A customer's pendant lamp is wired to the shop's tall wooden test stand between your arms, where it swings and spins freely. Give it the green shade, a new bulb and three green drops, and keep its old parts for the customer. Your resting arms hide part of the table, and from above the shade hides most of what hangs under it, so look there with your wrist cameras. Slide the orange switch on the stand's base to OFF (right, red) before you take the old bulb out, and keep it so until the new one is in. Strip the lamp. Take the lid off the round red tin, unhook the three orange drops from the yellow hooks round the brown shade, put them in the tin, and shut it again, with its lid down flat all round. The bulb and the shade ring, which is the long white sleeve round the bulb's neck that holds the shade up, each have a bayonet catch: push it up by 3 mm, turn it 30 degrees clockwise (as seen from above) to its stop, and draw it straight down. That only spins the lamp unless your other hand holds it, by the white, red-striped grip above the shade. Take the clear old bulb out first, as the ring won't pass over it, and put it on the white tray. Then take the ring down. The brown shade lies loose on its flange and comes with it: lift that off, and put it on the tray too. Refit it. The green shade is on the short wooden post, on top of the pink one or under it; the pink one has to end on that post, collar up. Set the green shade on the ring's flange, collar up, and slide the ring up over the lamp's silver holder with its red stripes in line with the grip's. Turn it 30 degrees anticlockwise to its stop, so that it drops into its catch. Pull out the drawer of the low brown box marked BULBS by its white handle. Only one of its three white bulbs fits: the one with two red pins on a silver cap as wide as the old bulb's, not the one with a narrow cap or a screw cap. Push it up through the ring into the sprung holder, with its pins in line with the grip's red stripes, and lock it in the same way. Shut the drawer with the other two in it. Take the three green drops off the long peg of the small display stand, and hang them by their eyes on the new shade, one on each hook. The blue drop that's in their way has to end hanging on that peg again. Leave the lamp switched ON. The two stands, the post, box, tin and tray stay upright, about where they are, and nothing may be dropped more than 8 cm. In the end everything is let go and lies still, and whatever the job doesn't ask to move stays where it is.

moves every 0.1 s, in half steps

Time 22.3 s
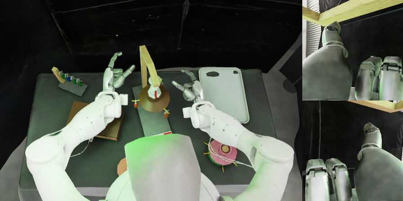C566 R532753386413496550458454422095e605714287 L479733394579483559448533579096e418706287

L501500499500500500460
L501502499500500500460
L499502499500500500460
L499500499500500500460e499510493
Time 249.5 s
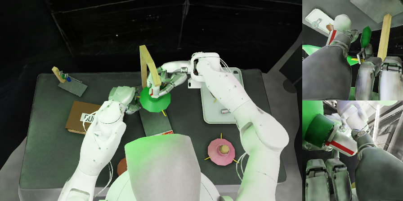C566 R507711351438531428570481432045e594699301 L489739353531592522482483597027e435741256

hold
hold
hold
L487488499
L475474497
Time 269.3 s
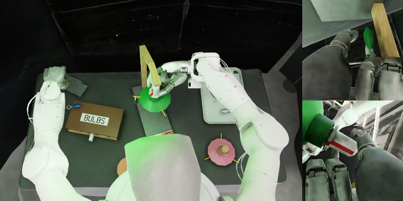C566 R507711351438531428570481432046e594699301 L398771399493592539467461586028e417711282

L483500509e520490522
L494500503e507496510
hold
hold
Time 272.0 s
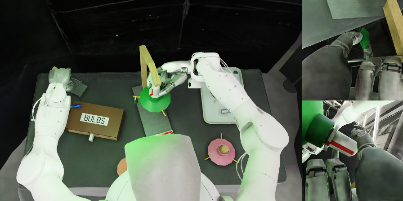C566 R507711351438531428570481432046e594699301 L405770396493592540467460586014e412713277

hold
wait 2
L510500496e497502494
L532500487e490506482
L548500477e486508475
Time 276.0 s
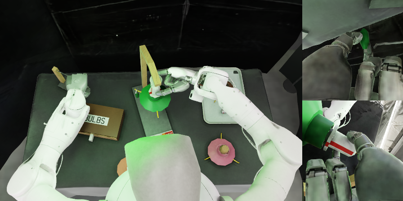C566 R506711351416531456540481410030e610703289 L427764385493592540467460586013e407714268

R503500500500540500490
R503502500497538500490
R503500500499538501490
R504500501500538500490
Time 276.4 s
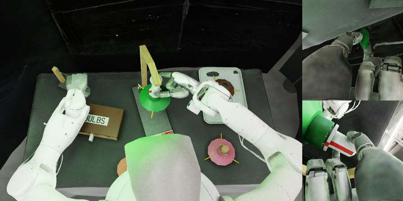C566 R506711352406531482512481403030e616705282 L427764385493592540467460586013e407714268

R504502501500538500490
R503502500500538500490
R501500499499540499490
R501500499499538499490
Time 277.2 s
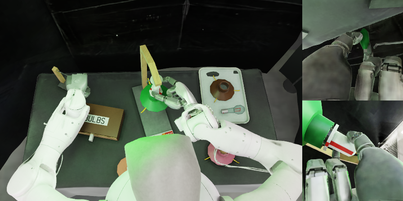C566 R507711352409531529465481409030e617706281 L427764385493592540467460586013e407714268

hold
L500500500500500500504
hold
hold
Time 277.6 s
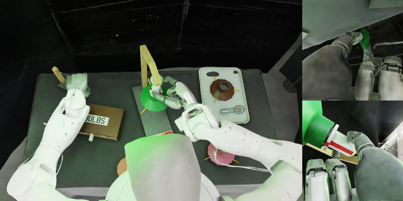C566 R507711352409531529465481409030e617705281 L427764385493592540467460586013e407714268

R503500500500500500521
R503502500500500500521
R500500500500500500513
hold
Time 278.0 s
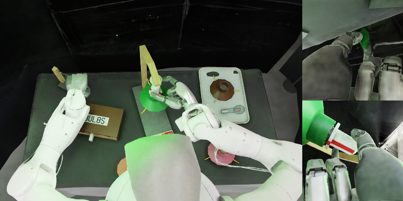C566 R507711352409531529464480409045e618705281 L427764385493592540467460586013e407714268

hold
hold
hold
R499500499500484500500
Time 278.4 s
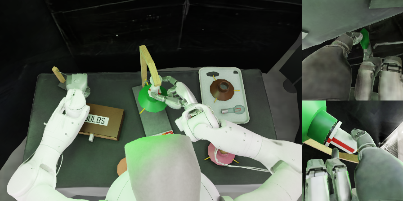C566 R507711352409531526467480408045e618705280 L427764385493592540467460586013e407714268

R499500499500466500500
R501502501500462500500
R501500501500464500500
R500498500500462500500
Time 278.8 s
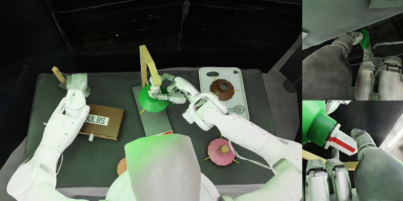C566 R507711352405531500494480402045e619703280 L427764385493592540467460586013e407714268

R500498500500462500500
R499498501500462500500
R499498501500462500500
R499500499500462500500
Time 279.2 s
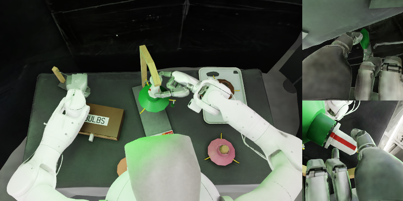C566 R507711352409531473522481404045e615702285 L427764385493592540467460586013e407714268

R499500499500462500500
R497498500500462500500
R497498500499462501500
R497498500500462500500
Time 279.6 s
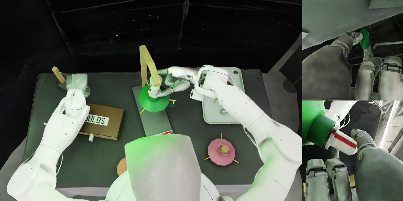C566 R507711352420531448548480415045e607701292 L427764385493592540467460586013e407714268

R497498497500462500500
R496498499500460500500
R496500499500460500500
R496498499500478500500
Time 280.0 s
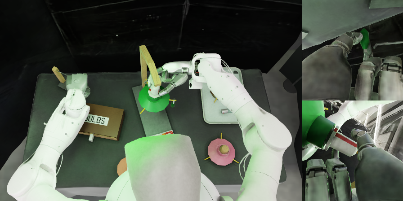C566 R507711351437531429569480431045e596698301 L427764385493592540467460586013e407714268

R496498499
hold
hold
R500500500499500501472
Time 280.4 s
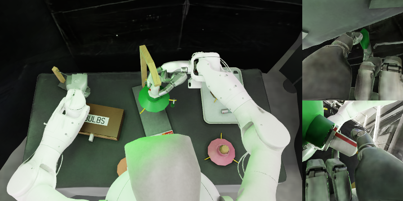C566 R507711351438531428570481431039e595698301 L427764385493592540467460586013e407714268

R500500500499500501472
R501500499500500500489
R500500500500500500489
R500500500500500500489
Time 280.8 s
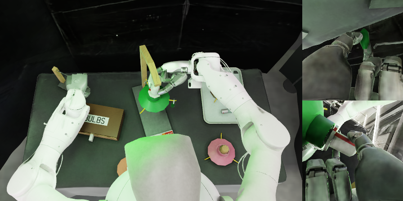C566 R507711351438531428570480431032e596699300 L427764385493592540467460586013e407714268

R500500500500516500490
R501500501500534500490
R506500500500540500490
R504500501500538500490
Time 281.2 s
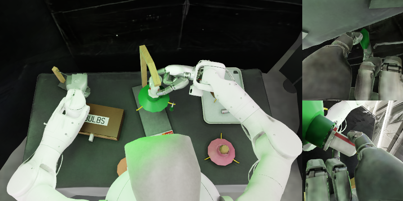C566 R507711351423531444552481417032e605701294 L427764385493592540467460586013e407714268

R504500501500538500490
R504500501500540500490
R506500503500540500490
R506500503499538501490
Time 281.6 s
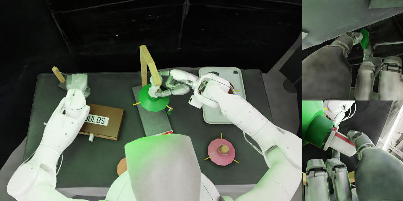C566 R507711352410531469526481405032e614702286 L427764385493592540467460586013e407714268

R504500501499538501490
R504500501500540500490
R504500501500538500490
R504500501500538500490
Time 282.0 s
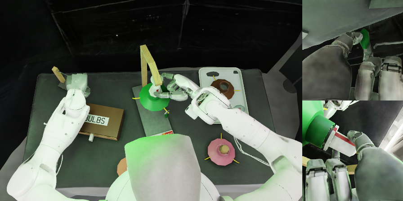C566 R507711352405531496498481402032e618703280 L427764385493592540467460586013e407714268

R504500501500538500490
R504500499500538500490
R503500500500540500490
R503500500500540500490
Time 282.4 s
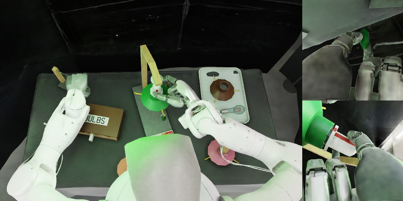C566 R507711352408531524469481407032e619704279 L427764385493592540467460586013e407714268

R503500500499522501490
Re501488507
Re503486506
hold
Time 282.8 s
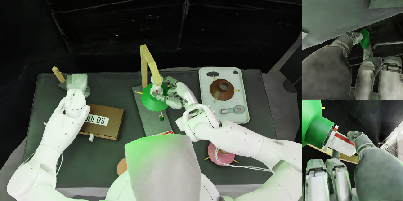C566 R507711352409531529465481409032e618703281 L427764385493592540467460586013e407714268

hold
hold
R501500501500500500519
R501500501500500500519
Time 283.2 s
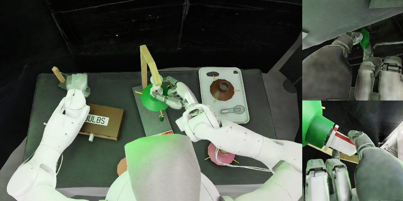C566 R508711352409531529464480409039e618703281 L427764385493592540467460586013e407714268

R501500501500500500512
hold
hold
hold
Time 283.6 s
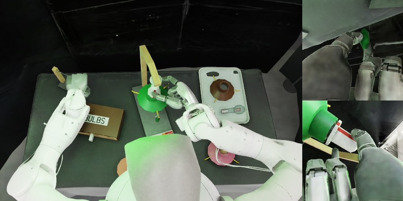C566 R508711352409531529464480409045e618703281 L427764385493592540467460586013e407714268

hold
hold
hold
hold
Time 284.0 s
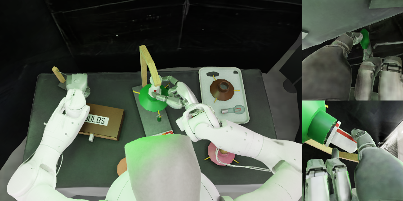C566 R508711352409531529464480409045e618703281 L427764385493592540467460586013e407715268

hold
hold
L518496498497504500500e503502500
L571488488494512497500e510512501
L630474474493520496500e520524500
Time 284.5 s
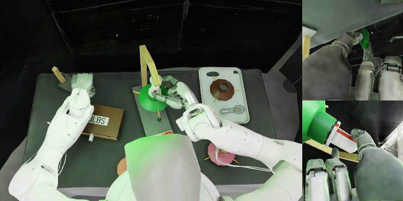C566 R508711352409531529464480409045e618703281 L438762383496593537472463589013e408716268

L662454458491526497500e528534500
L671430441493528499500e534538497
L655416428497526500500e535540496
L625408424501524501500e535538493
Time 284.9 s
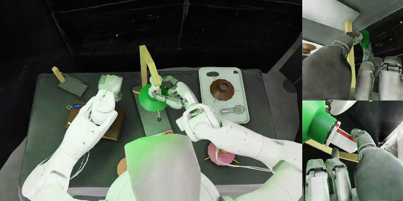C566 R508711352409531529464480409045e618703281 L471746370503594534491467594013e415724267

L590412429503518503500e534534491
L559428440506510503500e527526493
L529456464504504501500e517516494
L510484487e507506499
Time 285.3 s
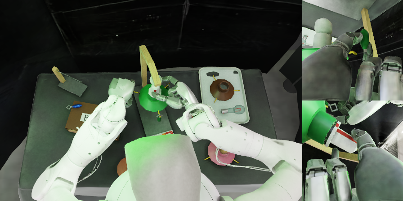C566 R508711352409531529464480409045e618703281 L482733360504593536498464593013e420729266

L503498497
hold
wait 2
L511510497e500500500
L530528493499504499500e503502500
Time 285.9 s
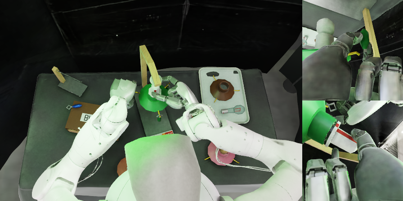C566 R508711352409531529464480409045e618703281 L484735359505593536498464593013e420729266

L532530493e503502500
L518514496e503502500
L504502499
hold
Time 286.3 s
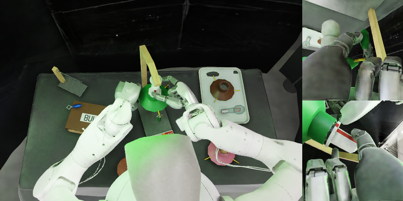C566 R508711352409531529464480409045e618703281 L488738358506593535499465594013e421729266

hold
hold
L499498501501500499520
L499498501501500499520
L500500500500500500510
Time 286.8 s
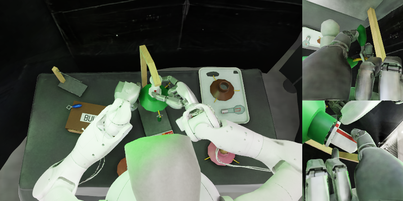C566 R508711352409531529464480409045e618703281 L487738358506593536499464593027e420729266

hold
hold
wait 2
L489486500
L475474500
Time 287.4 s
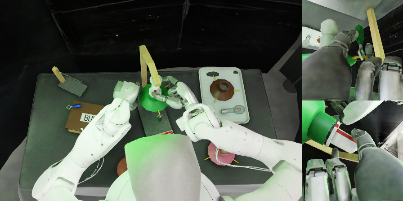C566 R508711352409531529464480409045e618703281 L486736358506593536499464593027e419728266

L465464499
L459458499e463470500
L475474500e473476502
L490492501
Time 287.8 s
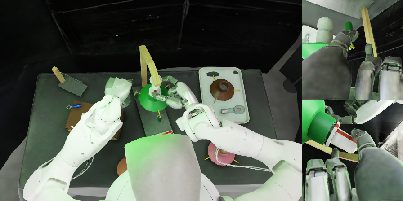C566 R508711352409531529464480409045e619703280 L480729358506593536499464593027e415724266

hold
hold
R517496497e514488489
R556484485e542464460
R582472477e559446435
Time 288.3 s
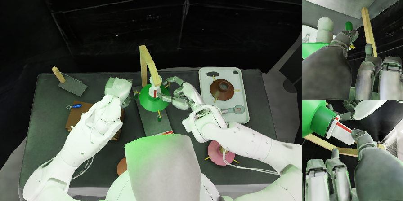C566 R515709350409530528465480408045e623699276 L480729358506593536499464593027e414724266

R568476480e545456443
R530490490e518482473
R506498497
hold
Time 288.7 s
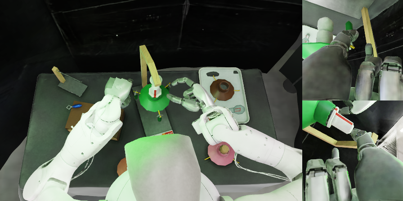C566 R521706348409531529464480409045e628694269 L480729358506593536499464593027e414724265

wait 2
L486522503493500496500e491496492
L448572507476500482500e472490472
L397614511462494462500e454480449
L352618508461484451500e443470438
